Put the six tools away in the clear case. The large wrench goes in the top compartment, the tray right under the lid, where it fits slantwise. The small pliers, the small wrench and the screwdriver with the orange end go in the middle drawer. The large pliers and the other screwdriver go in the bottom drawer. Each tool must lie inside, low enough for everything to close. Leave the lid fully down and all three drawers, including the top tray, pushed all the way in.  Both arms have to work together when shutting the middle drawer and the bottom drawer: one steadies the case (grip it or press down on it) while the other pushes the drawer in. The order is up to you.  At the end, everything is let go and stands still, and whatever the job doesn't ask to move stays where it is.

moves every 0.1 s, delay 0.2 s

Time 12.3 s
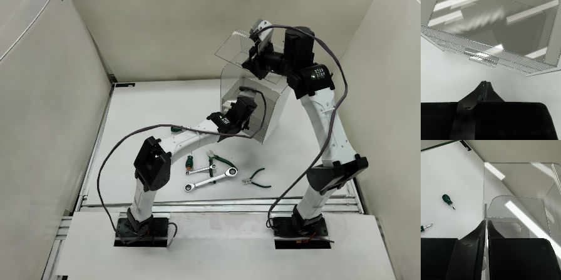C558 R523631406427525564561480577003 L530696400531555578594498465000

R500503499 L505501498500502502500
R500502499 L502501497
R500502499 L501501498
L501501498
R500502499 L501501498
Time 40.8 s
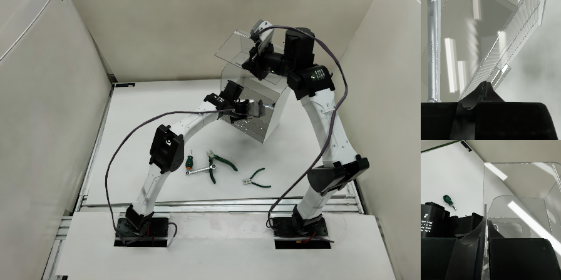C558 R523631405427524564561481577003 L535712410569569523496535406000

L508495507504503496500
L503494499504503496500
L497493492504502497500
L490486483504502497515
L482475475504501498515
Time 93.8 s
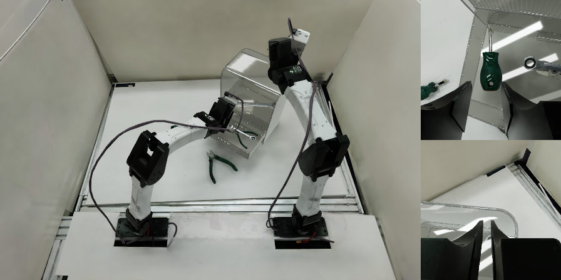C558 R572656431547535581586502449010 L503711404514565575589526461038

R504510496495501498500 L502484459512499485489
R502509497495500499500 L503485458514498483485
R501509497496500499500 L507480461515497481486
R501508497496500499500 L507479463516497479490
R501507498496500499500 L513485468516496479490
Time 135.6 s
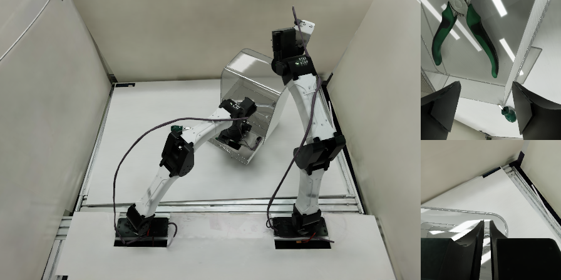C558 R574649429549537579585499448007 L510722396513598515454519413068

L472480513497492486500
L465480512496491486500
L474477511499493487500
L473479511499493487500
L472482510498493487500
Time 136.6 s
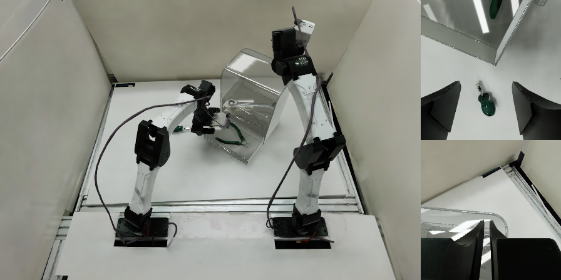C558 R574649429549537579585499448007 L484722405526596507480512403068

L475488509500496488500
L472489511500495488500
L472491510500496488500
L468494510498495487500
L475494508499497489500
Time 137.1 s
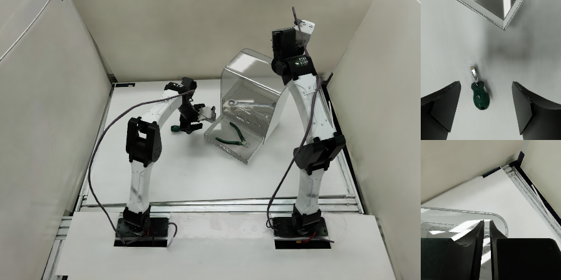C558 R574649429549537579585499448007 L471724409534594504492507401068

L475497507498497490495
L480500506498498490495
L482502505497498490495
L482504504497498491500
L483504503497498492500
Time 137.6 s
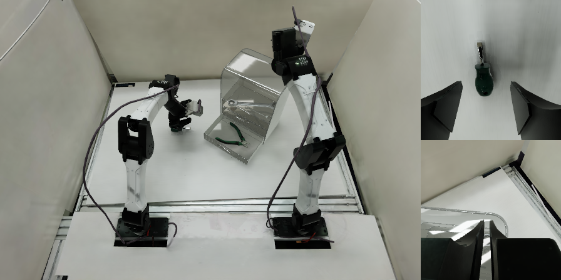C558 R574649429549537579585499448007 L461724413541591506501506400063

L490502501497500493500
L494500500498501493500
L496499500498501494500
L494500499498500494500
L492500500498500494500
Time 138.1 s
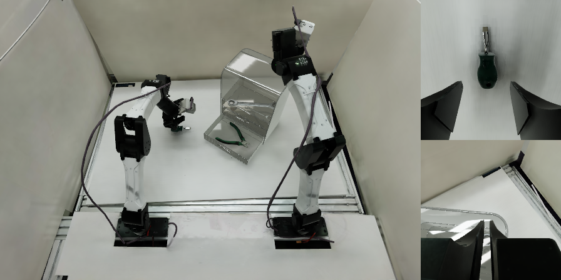C558 R574649429549537579585499448007 L455726415543590505505503400062

L492501500498500494500
L492501500498500494500
L495500499498501494500
L499498498499501495500
L501497497500502495500
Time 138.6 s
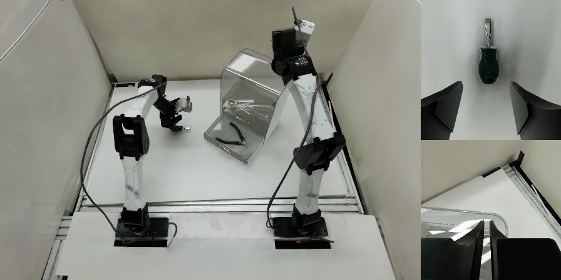C558 R574649429549537579585499448007 L452727416545589505508501400062

L502497497500502495500
L502497497500502495500
L502497497500502495500
L501498497500502496500
L500498497
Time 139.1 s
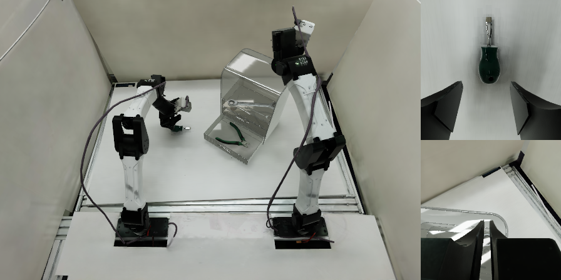C558 R574649429549537579585499448007 L452727416547588504507501400062

L500499496
L500499496
L500499498
L500497500
L500496501
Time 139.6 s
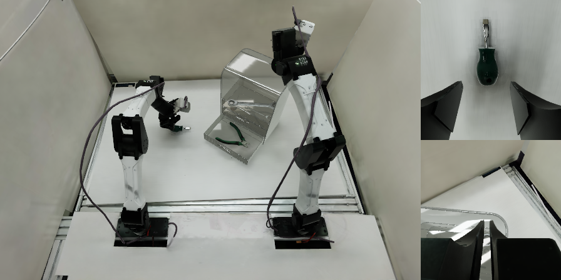C558 R574649429549537579585499448007 L452727415549587503506500400062

L500496501
L501505501
L503513501501501501500
L504521502501503501500
L506523507503504501500
L505524509504503501500
L504528508503502501500
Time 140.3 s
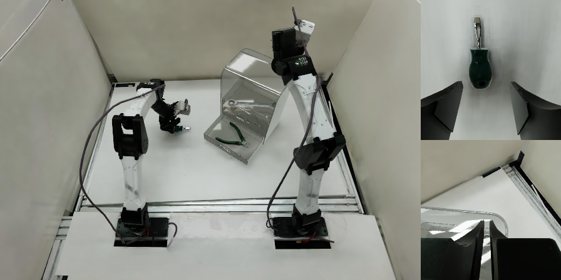C558 R574649429549537579585499448007 L452731413549587500505498400062

L504528507
L504525508
L504523508
L504523506
L504523504
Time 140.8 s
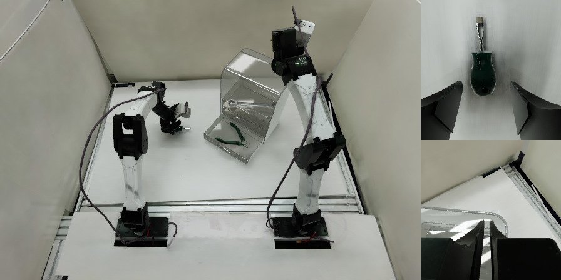C558 R574649429549537579585499448007 L452735415549587503504501400062

L504522503
L504521503
L504520503
L504519503499501501460
L504518502499502501460
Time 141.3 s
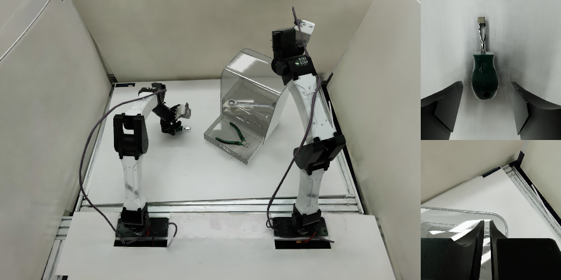C558 R574649429549537579585499448007 L452737415549587503504501400062

L504517502499502501460
L504517502499501501468
L504517502499501501468
L504517502499501501468
L503507500
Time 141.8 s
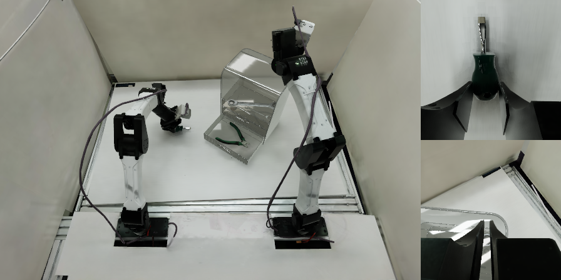C558 R574649429549537579585499448007 L452737415549587503504501400033

L503497500
L503482499
L502467499
L500459497
L498455496
L497467493
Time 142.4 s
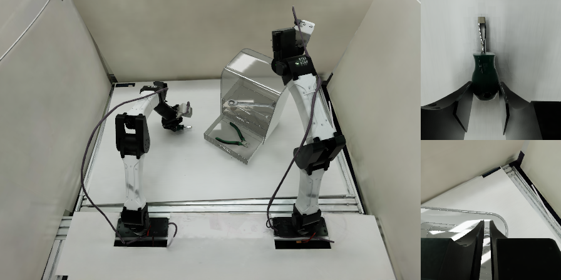C558 R574649429549537579585499448007 L454732417549587503503502400033

L496478491
L496484492
L497484495
L497484498
L497484499
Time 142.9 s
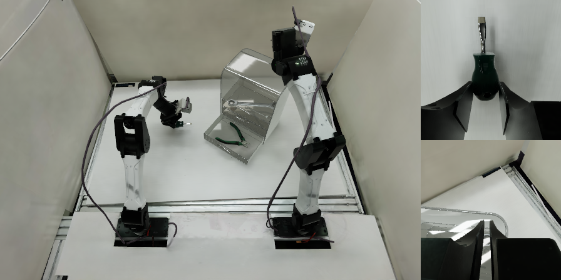C558 R574649429549537579585499448007 L454729415549587500503499400033

L497485500
L497488500
L498490500
L498490501
L499490502
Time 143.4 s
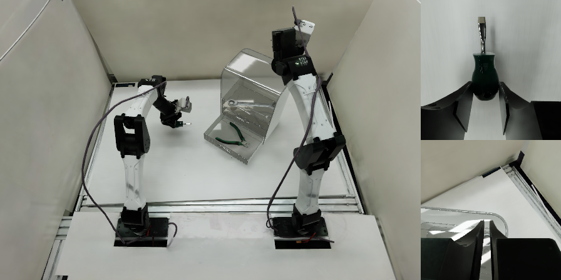C558 R574649429549537579585499448007 L454727415549587499503498400033

L499491502
L500494502
L500498501
L500502501
L500504501
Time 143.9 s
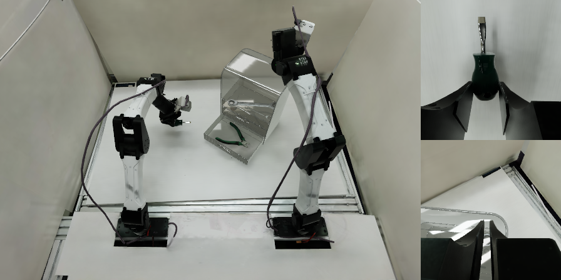C558 R574649429549537579585499448007 L454724415549587502503500400033

L500504501
L500503500
L500503501
L500503500
L500503500
L500503500
L500503501
R499508500 L510499499501501500490
R499517500 L521495497503502500490
R499519500 L533492494505503500490
R499513502 L544487491507503501490
R498504504505500502500 L545482493508503500490
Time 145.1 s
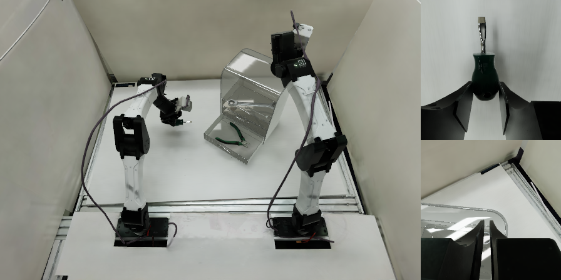C558 R574656428549540578585496448007 L459725414548588501499501400033

R498505503504500501500 L544481496510501500490
R498508503 L542485498509500500490
R498511503 L541491496508500500490
R498511503 L543493497508500500490
R498510502 L545494496508500500490
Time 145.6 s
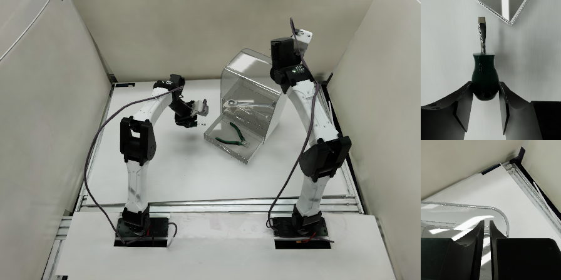C558 R574656429549536579585500447007 L475721410548588505493509401033

R498510501497499500500 L544493497508499500490
R498510501497499500500 L544492498509499500490
R498510501496499500500 L544492498509499499490
R498510501496499500500 L543492498509499499490
R498510500496499500500 L543498500509499499490
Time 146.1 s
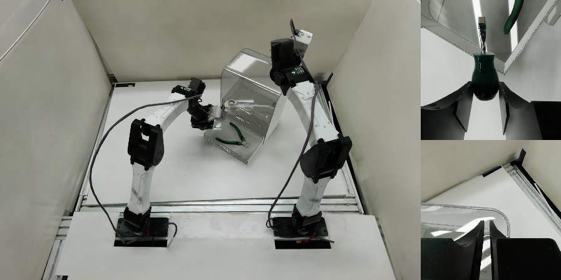C558 R574656429549535580585501447007 L494721406547588509487517402033

R498510500497499500500 L543504503509499499490
R498510500497499500500 L535507506508498499490
R498510500497499500500 L527522512506497499490
R498509500497499500500 L520537518503497499490
R498509500497499500500 L513538517501497500490
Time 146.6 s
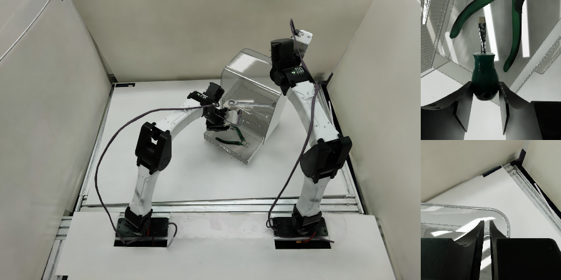C558 R574656429549535580585501447007 L508720403548587515484525405033

R498509500497499500500 L509542516500497501490
R498509500497499500500 L508536515501497500490
R499508500497500500500 L509527516502497499490
R499508500497500499500 L508526515502497499490
R499508500497500499500 L506522511
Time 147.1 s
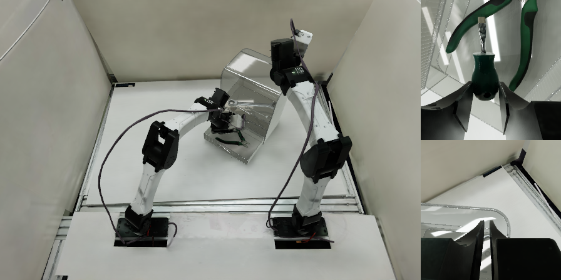C558 R574656429549535580585501447007 L511731407547587516485525404033

R499508500497500499500 L505516509
R499507500497500499500 L503512508501498499516
R499507500 L503511507500498499516
R499506500 L503512506500498500515
R499506500 L503512504
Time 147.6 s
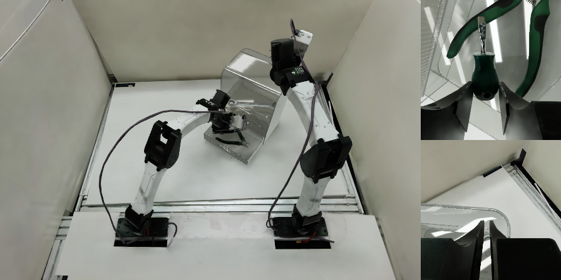C558 R574656429549535580585502447007 L512733409547586517486526405047

R499506500 L503511504
R499506500 L501507503
R499506500 L500502503
R500506500 L499489499
R500506500 L497479496
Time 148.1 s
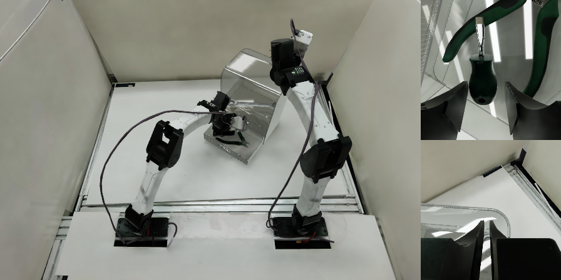C558 R574657429549535580585502447007 L512737410547587516487525404048

R500506500 L493466490
R500506500 L490453486
R500506500 L489444484
R500506500 L487439476504501499494
R499506500 L486442468505501499494
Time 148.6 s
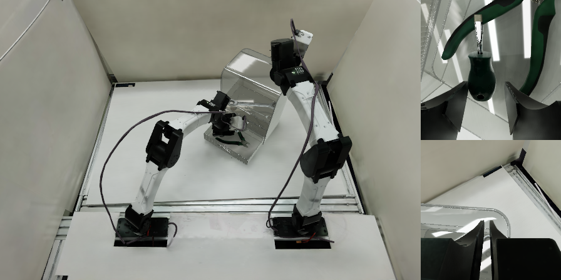C558 R574657429549535580585502447007 L511733408546587516487524404048

R500506500 L483449459505501500495
R500506500 L484459454506502500492
R500506500 L486467453508502500492
R500506500 L486472453510502500494
R500506500 L491477469509501500500
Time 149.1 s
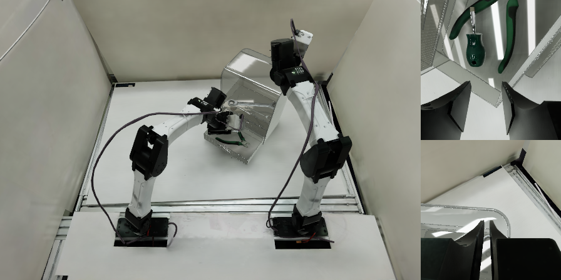C558 R574657429549535580585502447007 L505717393546586521486531406035

R500506500 L493478471511501499486
R500506500 L495481469513501499486
R500506500 L490487458513501500490
R500506500 L494485466511501499500
R500506500 L502490473515501498486
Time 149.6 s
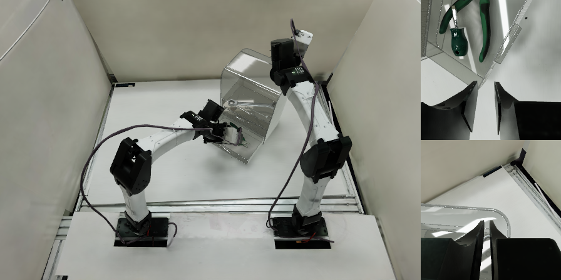C558 R574657429549535580585502447007 L503713380546585528482539410021

R500506500 L507501476518501498486
R500506500 L506514473518501500491
R499506500 L513520479518502500494
R500506500 L519519495519500497494
R500506500 L523521505520499495500
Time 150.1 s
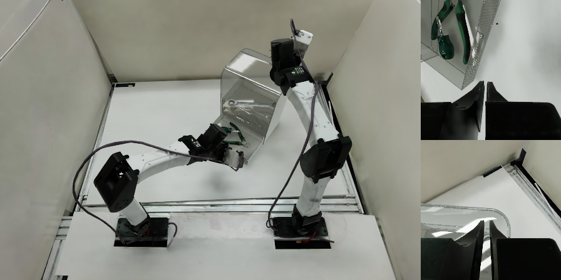C558 R574657429549535580585502447007 L506718366547580538475553419001

R500506500 L517517508515498496500
R499506500 L516522507512498498500
R500506500 L515518508511499498500
R500506500 L514519508511499498500
R500506500 L511520505509500499500
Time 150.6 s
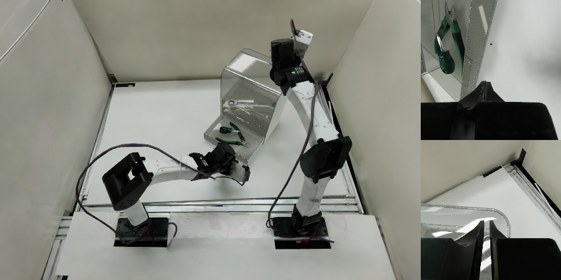C558 R574657429549535580585502447007 L513726367549573549477564427000

R500506500 L508517504508500499500
R500506500 L505509504507500499500
R500506500 L504506503507500499500
R500506500 L502506502506501500500
R500506500 L501509501505501501500
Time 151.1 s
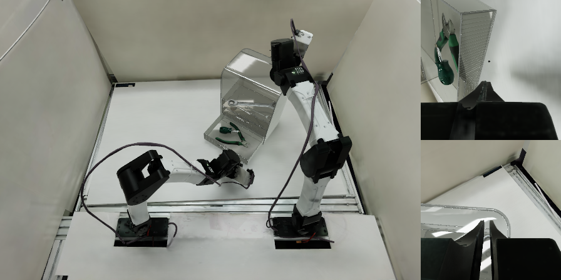C558 R574657429549535580585502447007 L517732368550568553479569431000

R500506500 L500511501504501502500
R500506500 L500511501504501503500
R500506500 L500511500505501503500
R500506500 L500507500504502503500
R500506500 L499504500504502502500
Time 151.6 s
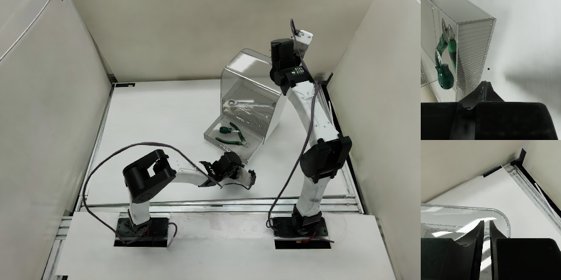C558 R574657429549535580585502447007 L519736369550567555479571433000

R499506500 L497501500503501502500
R500506500 L497500500503501502500
R500506500 L496501500503501502500
R500506500 L496501500503501502500
R499506500 L496502499502501502500
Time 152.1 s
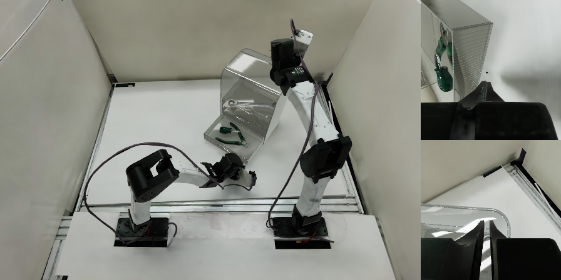C558 R574657429549535580585502447007 L520736369550566556479572434000

R499506500 L496502499
R500506500 L498501499
R500506500
R500506500
R500506500
